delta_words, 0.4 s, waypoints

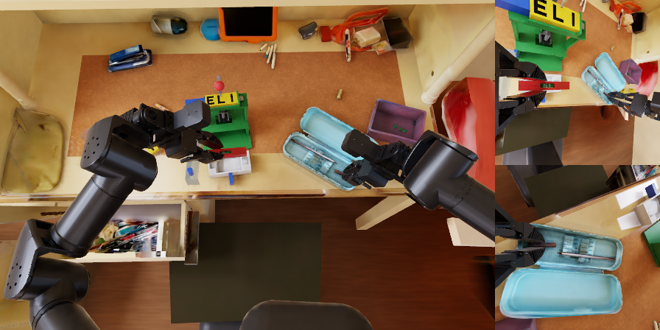R 272 956 305, -31 94 14, 42 0 91, 9. L -76 850 332, 60 80 5, 9 0 -100, 19. Camera 974, 0 94 33, 100 0 0

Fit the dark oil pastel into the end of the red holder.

R left 16 up 40 away 2 ccw 2 close 4 L right 0 close 19
